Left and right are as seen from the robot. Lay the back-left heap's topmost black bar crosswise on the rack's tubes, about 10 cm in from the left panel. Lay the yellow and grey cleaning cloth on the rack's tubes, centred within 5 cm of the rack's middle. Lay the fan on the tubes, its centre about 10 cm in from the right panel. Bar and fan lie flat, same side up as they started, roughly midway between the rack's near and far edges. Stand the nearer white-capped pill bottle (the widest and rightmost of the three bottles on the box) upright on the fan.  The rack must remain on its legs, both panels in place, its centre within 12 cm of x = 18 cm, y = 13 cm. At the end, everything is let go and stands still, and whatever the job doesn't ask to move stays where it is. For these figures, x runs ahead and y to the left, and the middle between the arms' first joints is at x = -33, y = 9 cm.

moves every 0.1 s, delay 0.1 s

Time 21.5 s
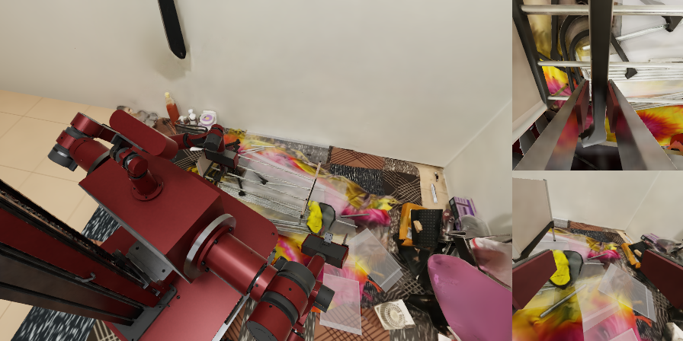C555 R579760355555535576583471453092e509746226 L455782446500600499592500462018e382739445

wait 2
L500512499e497503497
L500535499e490509493
L498540499e489510492
L498521499e494505496
L499505500
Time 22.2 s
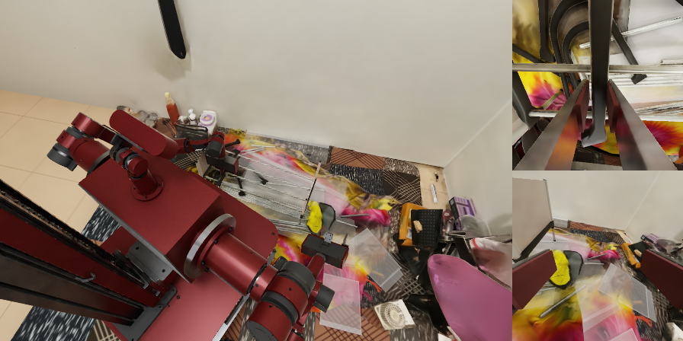C555 R579760355555535576583471453092e509746226 L455793446500600499592500461018e380741443

hold
hold
hold
hold
R500500500500500500460 L500501499500500500539
R500500500500500500460 L500501499500500500539
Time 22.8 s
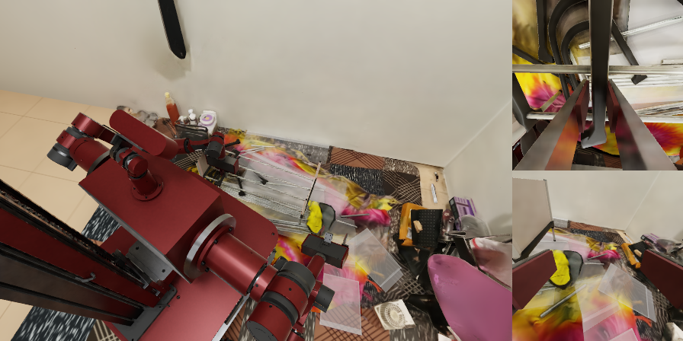C555 R579760355555535576583471453069e509746226 L455794446500600499592499461032e379741443

R500500500500500500466 L500501500500500500523
R500500500500500500479 Le502503494
R500500500500500500493 Le502503494
hold
hold
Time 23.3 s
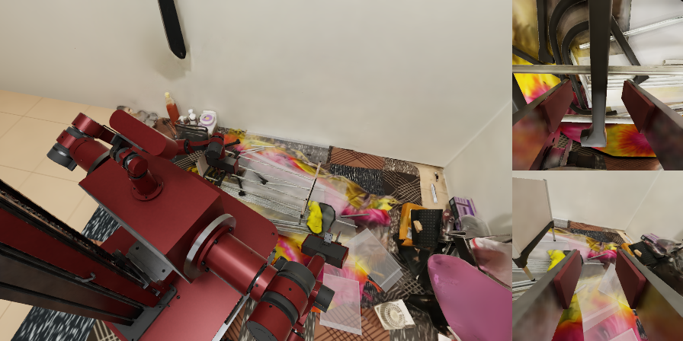C555 R579760355555535576583471453037e509746226 L454794447500600500592500461056e380741442

hold
L505484505502500500500e508496503
L517444515506500497500e523482513
L525402523512500494500e538466523
L522383524515501493500e544456526
L513391519515501494500e540456522
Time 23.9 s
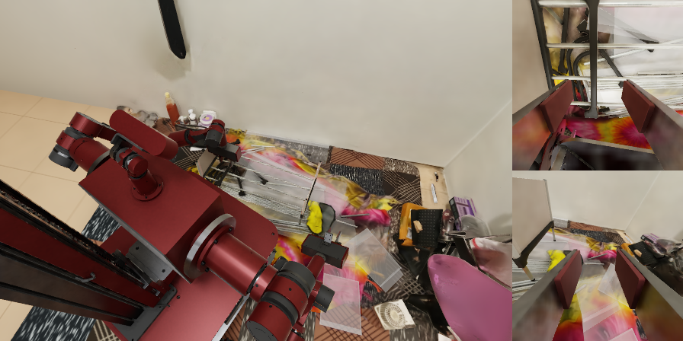C555 R579760355555535576583471453036e509746226 L462760455506599514592500461056e390732448

L505427511510500496500e527469514
L502471505504500498500e510487505
L500495501
hold
hold
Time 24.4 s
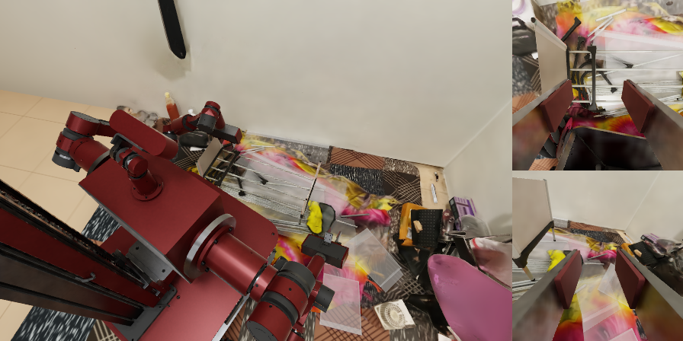C555 R579760355555535576583471453036e509746226 L463741457510597523592500461056e399722453

hold
L501500504500499499500e499501500
L504501513500498498500e497502500
L506503527499496496500e494504500
L506505541499494494500e490506501
L504508555499492493500e487508501
L497511568500491492500e484509500
L487514579502490493500e482511499
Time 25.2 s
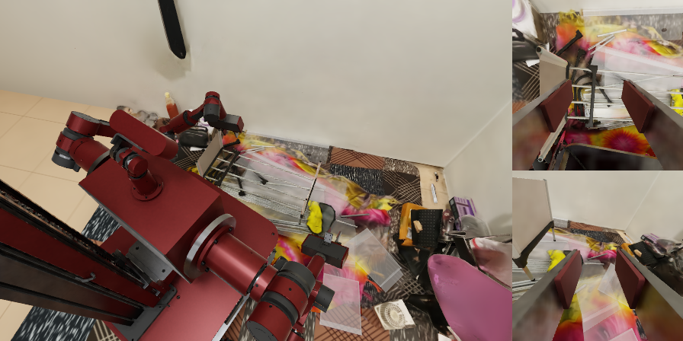C555 R579760355555535576583471453036e509746226 L466744482518595524595489471056e394725453

L474518587504489494500e482511498
L460522590506488496500e481511498
L446528589506489499500e481511497
L434531583506490501500e482511496
L425534574506490503500e482511495
